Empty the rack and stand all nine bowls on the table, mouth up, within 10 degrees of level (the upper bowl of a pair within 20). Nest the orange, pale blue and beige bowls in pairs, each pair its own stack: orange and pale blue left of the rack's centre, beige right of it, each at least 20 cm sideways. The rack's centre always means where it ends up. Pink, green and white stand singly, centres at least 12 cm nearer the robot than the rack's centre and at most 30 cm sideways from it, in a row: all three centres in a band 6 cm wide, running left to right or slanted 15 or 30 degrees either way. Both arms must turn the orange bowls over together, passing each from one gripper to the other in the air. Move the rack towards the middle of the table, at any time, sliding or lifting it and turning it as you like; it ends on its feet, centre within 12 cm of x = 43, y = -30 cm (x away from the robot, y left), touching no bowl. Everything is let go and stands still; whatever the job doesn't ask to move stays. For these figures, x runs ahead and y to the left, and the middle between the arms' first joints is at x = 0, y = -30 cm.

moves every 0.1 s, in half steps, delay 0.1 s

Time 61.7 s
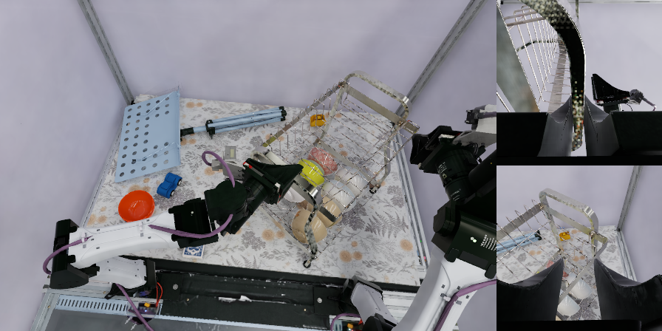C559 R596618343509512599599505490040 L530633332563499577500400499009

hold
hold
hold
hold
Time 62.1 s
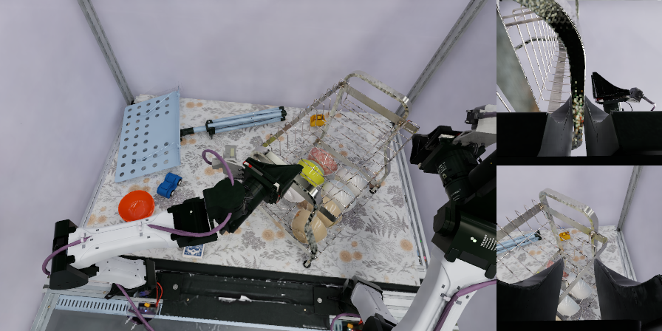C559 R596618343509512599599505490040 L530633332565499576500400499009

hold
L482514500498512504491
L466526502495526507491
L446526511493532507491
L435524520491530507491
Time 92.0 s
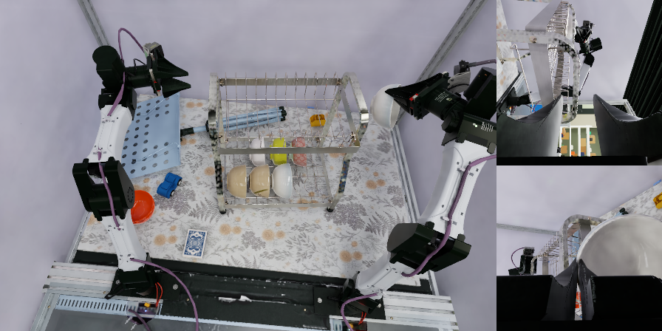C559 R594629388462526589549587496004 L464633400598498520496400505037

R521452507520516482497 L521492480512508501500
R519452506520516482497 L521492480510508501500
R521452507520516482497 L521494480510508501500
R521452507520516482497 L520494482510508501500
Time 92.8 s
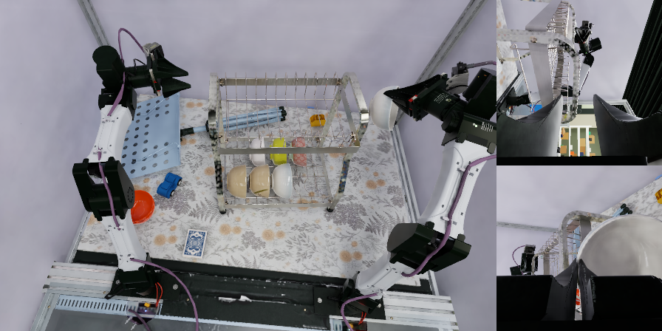C559 R593630387460527588548588495004 L464633400598498520496400506037

R513490510507506493497 L521488480514508502500
R513488510507508493497 L523488479514508502500
R513486510509508493497 L521490480512508501500
R513486510509506493497 L521490480512508501500
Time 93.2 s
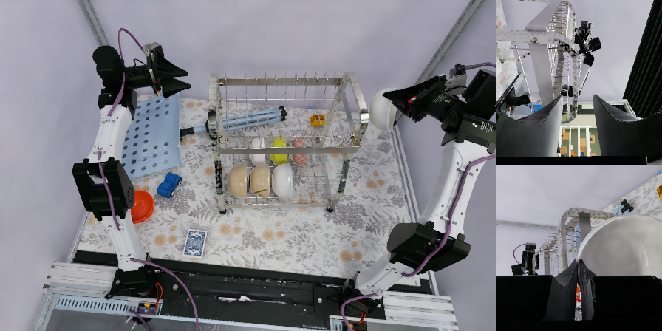C559 R593631387459528587547588494004 L464633400598498520496400505037

R513486510509508493497 L521490480512508501500
R511484509509506491497 L521492480512508501500
R511484509509506493497 L521492480510508501500
R513482510509508491497 L521494480510508501500
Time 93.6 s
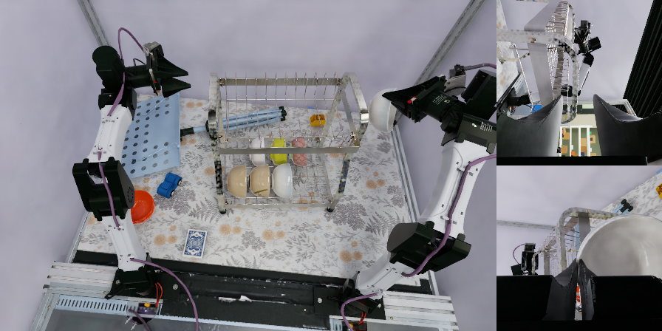C559 R593631387459528587547588494004 L464633400598497520496400505037

R513482510509508491497 L523494481510508503500
R511482509509506491497 L522494483510508503500
R513482510509508493497 L522496483510508503500
R513482510509508491497 L521490480512508501500
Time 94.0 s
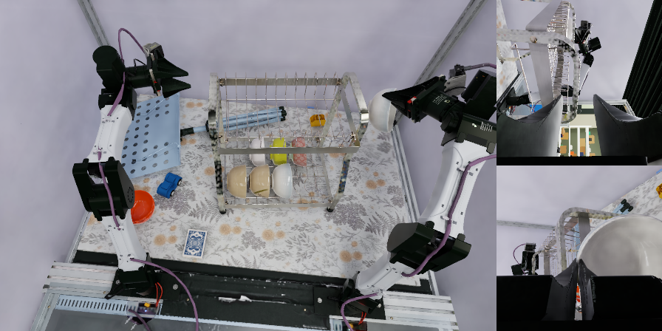C559 R593631387459528587547588494004 L464633400598498520496400506037

R513482510509508491497 L521488480514508502500
R513482510509508491497 L521486478514508502500
R513482510509508493497 L521488480514508502500
R513482510509508491497 L521490480512508501500
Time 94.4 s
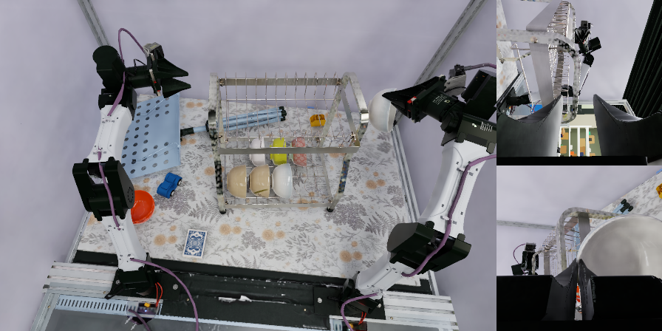C559 R593631387459528587547588494004 L464633400598498520496400506037

R513482510509506493497 L521490480512508501500
R513482510509508493497 L521490480512508501500
R513482510509508493497 L523492481512508501500
R511482509509506493497 L523492481512508501500
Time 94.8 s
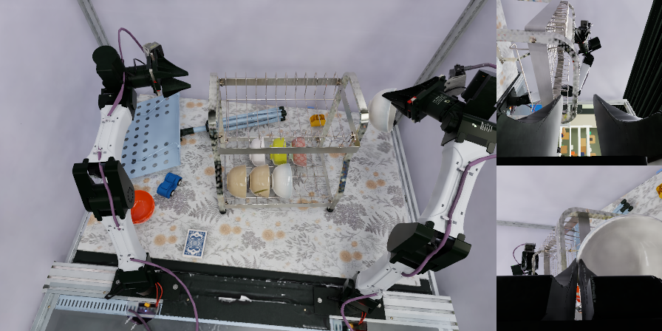C559 R593631387459528587547588494004 L464633400598497520496400505037

R513482510509506491497 L523492481510508501500
R513482510509506491497 L520494482510508501500
R513482510509508493497 L520494482510508501500
R511480509509508491497 L520494482510508503500
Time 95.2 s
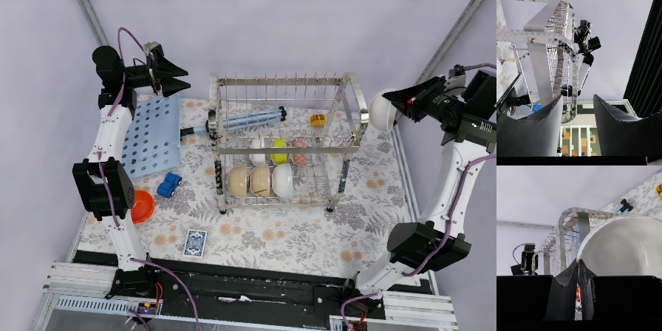C559 R593631387459528587547588493004 L464632400598497520496400504037

R511480507509506491497 L520496482510508503500
R511480507509508491497 L520496482510508503500
R511480507509508491497 L521492480512508501500
R511480507509508491497 L521488480514508502500
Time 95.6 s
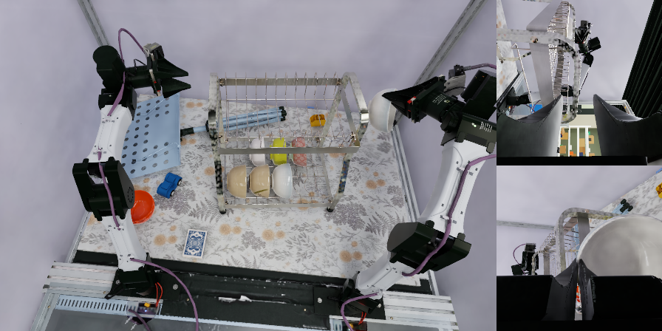C559 R593632387459528587546588493004 L464633400598498520496400506037

R511480507509508491497 L521488478514508502500
R511480507509508491497 L523490481512508501500
R511480507509506493497 L523492481512508501500
R507480505509504493497 L523492481510508501500
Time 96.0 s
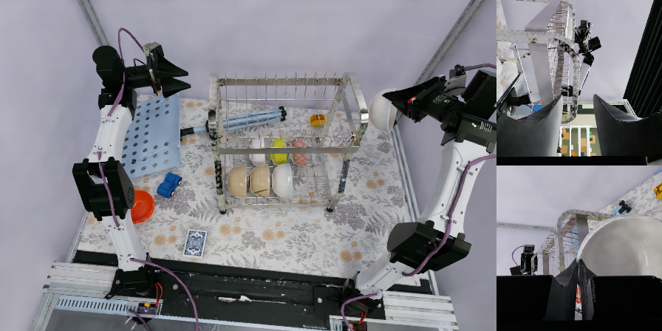C559 R594632388461528588547588493004 L464633400598497520496400505037

R504480502509502495497 L521492480510508501500
R502482502509502495497 L521492480510508501500
R502484502506502497497 L521492480510508501500
R502486500506502497497 L520494482510508503500
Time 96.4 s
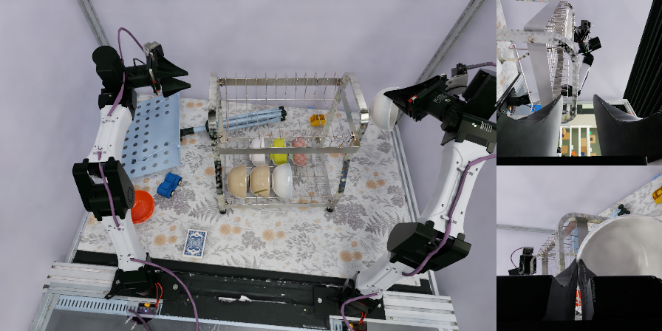C559 R594631388462528588548587493004 L464632400598497520496400505037

R500486500504500497497 L520494482510508503500
R500486498 L520494482510508503500
R500486498 L523490481512508501500
R500490500 L523488479514508502500
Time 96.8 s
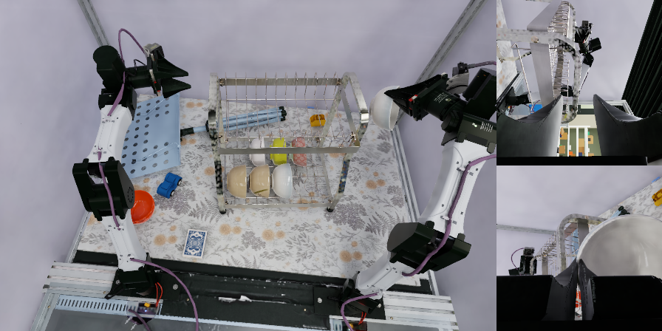C559 R594630388462527589549587494004 L464633400598498520496400507037

R500494500 L521488478516508502500
R500494500 L521488480514508502500
R500494500 L521490480512508501500
R500494500 L523490481512508501500
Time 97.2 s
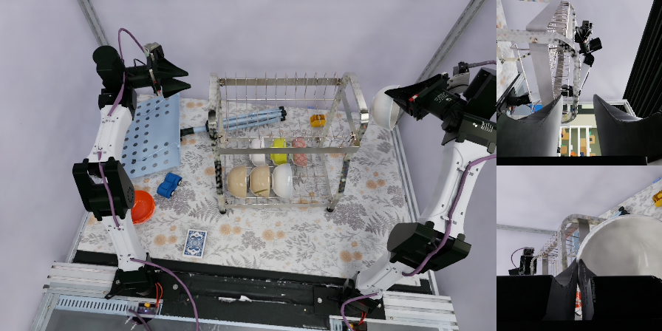C559 R594630388463527589549587495004 L464633400598498520496400505037

R500494500 L521490480512508501500
R500494500 L521492480512508501500
R500496500 L521492480512508501500
L521492480510508501500
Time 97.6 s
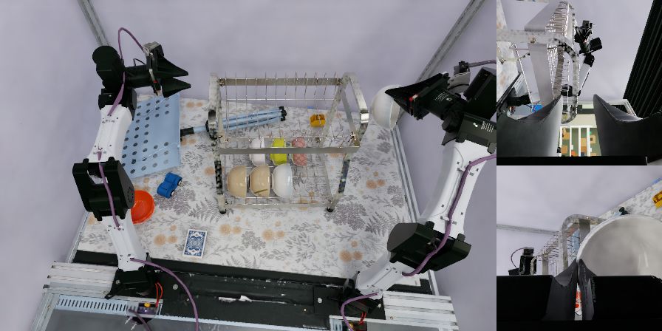C559 R594629388463526589549587495004 L464633400598497520496400505037

L523494481510508501500
L523494481510508503500
L520496482510508503500
L520496482510508503500
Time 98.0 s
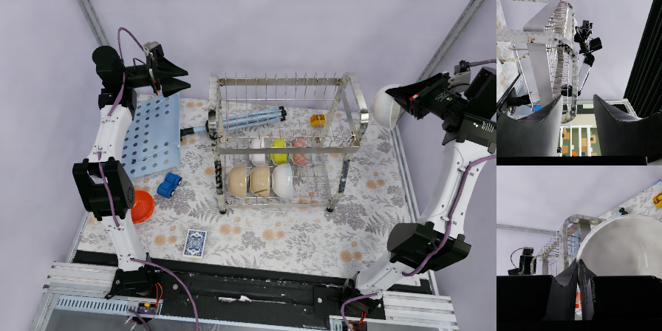C559 R594629388463526589550587495004 L464633400598497520496400505037

L521490480512508501500
L523488479514508502500
L521488478514508502500
L521490480512508501500
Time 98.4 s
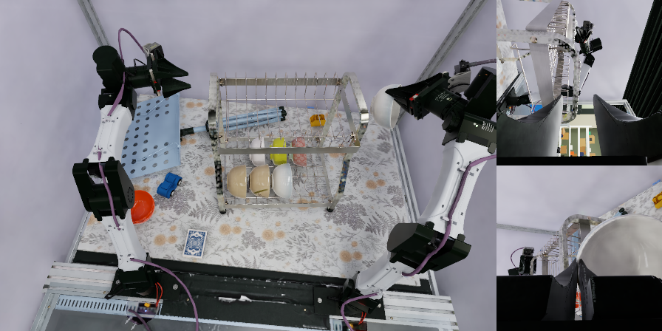C559 R594629388463526589550587496004 L464633400598498520496400505037

L521490480512508501500
L523490481512508501500
L523490481512508501500
L521492480510508501500
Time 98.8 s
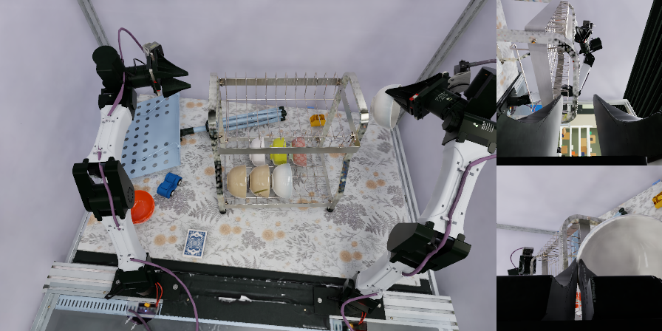C559 R594629388463526589550587495004 L464633400598497520496400505037

L521492480510508501500
R500498498 L521492480510508501500
R499494496 L523494481510508503500
R497492496502500500497 L520494482510508503500
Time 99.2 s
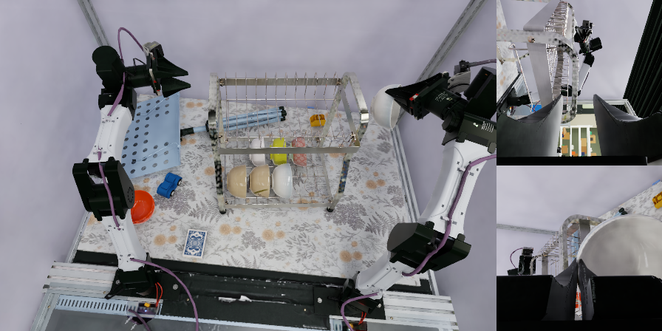C559 R594629388463526589550587495004 L464632400598497520496400504037

R499494496 L520494482510508503500
R499496496 L521490480512508501500
R499494496 L523488479514508502500
R499494496 L521486478514508502500
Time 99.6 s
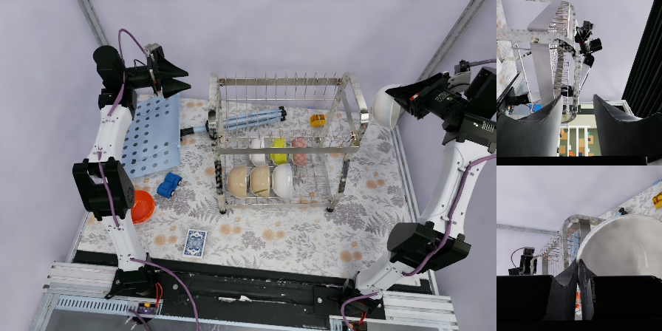C559 R594629388463526589550587495004 L464633400598498520496400506037

R499496496 L521490480514508502500
R499494496 L521490480512508501500
R499496496 L523490481512508501500
R499496496 L523490481512508501500
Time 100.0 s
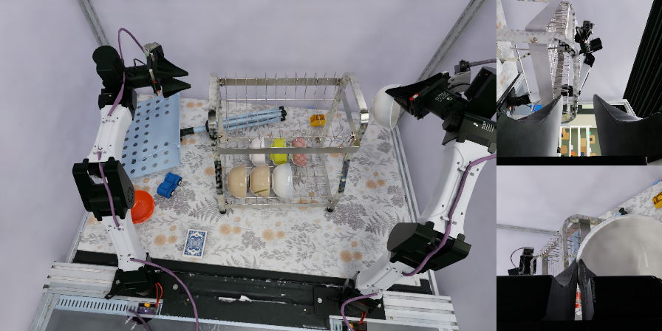C559 R594629388463526589550587495004 L464633400598497520496400505037

R499496496 L521492480512508501500
R499496496 L521492480512508501500
R499496496 L521492480510508501500
R499496496 L521494480510508501500
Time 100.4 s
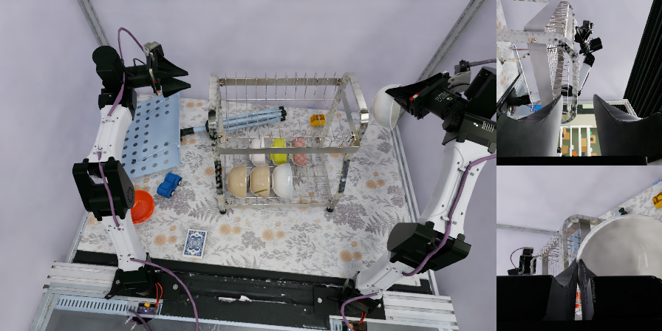C559 R594629388463526589550587495004 L464633400598497520496400504037

R499496496 L520494482510508503500
R499496496 L520496482510508503500
R497496496 L522494483510508503500
R497494494 L523492481512508501500
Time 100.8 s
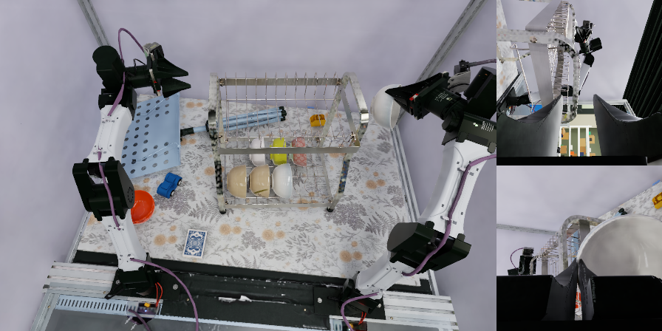C559 R594629388463526589550587496004 L464633400598498520496400506037

R497494494 L521488478514508502500
R497494494 L521488478514508502500
R497494494 L521490480512508501500
R497494494 L523490481512508501500
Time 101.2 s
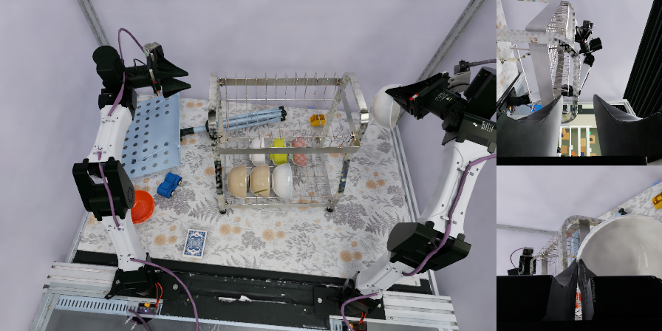C559 R594629389463526589550587496004 L464633400598498520496400505037

R497494494 L521490480512508501500
R497492494 L521492480512508501500
R497492494 L521492480510508501500
R497492494 L521492480510508501500
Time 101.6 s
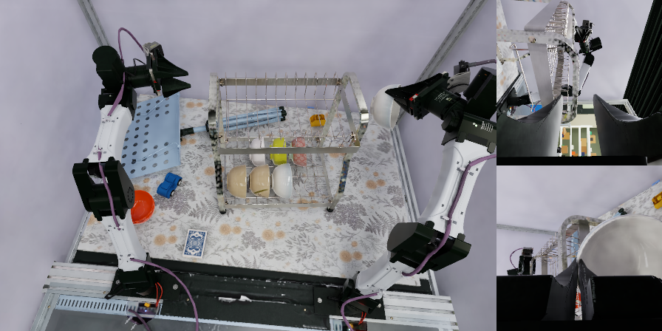C559 R594629389463526589550587496004 L464633400598497520496400504037

R497492494 L521494480510508503500
R504522464489506489497 L520494482510508503500
R514552435479514477497 L523494481510508503500
R513574395468518464497 L523490481512508501500
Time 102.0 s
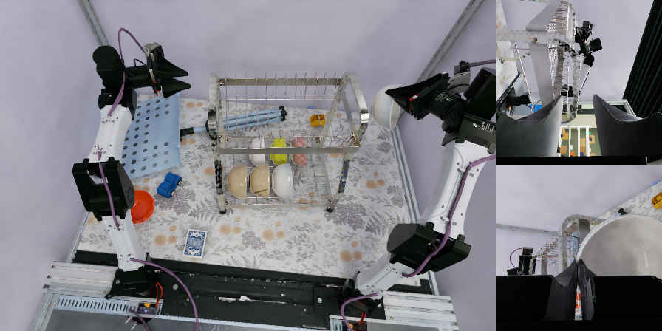C559 R594630387464527589551586494004 L464633400598498520496400506037

R507584366461518455497 L523488479514508502500
R491586344460512449497 L521486478514508502500
R481592334456506446497 L521488480514508502500
R462598338452498450497 L521490480512508501500
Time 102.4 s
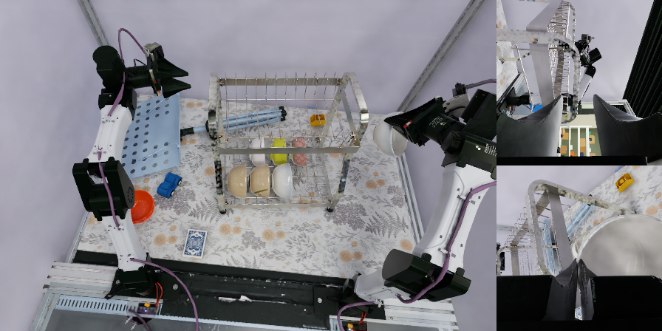C559 R592638368478545587566572480004 L464633400598498520496400506037

R449600344452490452497 L521490480512508501500
R424600364451478456497 L521490480512508501500
R413598376453470460497 L521490480512508501500
R393584404458462466497 L521492480510508501500
